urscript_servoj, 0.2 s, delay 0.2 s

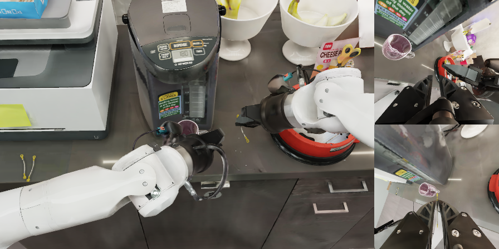R joints 36 -35 -43 -99 149 36 -12, 510 -137 154, 39 53 -75, 20 -85 -49, 1. L joints 15 -51 -9 -120 -146 -20 46, 455 -80 165, 62 -58 -52, 9 -61 79, 13. Camera 17 12 869, 57 -3 -82, -6 -100 0
servoj([0.6238, -0.6051, -0.7588, -1.7294, 2.5976, 0.6252, -0.2064]) # right
rq_move(252) # right
servoj([0.2674, -0.8881, -0.1495, -2.0874, -2.5427, -0.3510, 0.8063]) # left
rq_move(217) # left

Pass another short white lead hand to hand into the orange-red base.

servoj([0.6220, -0.6265, -0.7596, -1.6406, 2.4268, 0.6973, -0.1208]) # right
rq_move(255) # right
servoj([0.2433, -0.7244, -0.1614, -2.1154, -2.5780, -0.2050, 0.7992]) # left
rq_move(219) # left
